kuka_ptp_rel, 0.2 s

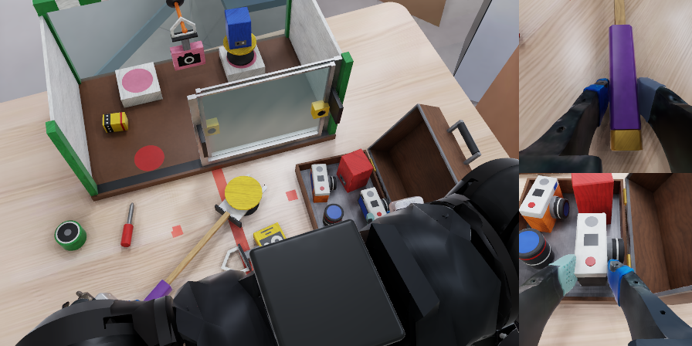R joints -40 19 -5 87 24 -9 18, 178 -227 61, 86 -9 -50, -10 -99 0, 26. L joints 10 -47 37 59 -4 -27 -40, 170 181 24, 45 -71 -54, -84 -54 0, 20. Camera -51 66 787, 45 -16 -88, -34 -94 0

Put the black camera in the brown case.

R: PTP_REL {A1 0.12, A2 -0.11, A3 -0.07, A4 -0.20, A5 -0.04, A6 0.01, A7 0.11}
R: GRIP(13.5)
L: GRIP(7.2)
